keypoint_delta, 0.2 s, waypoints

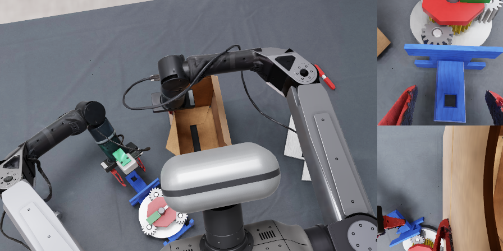R -42 1087 465, -3 100 2, 99 2 16, 3. L -162 1220 327, 45 71 -55, -77 -1 -64, 62. Camera 1287, 0 93 37, 100 0 0

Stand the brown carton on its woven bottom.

R501505498509500510500498507 L499500500506500502498500498
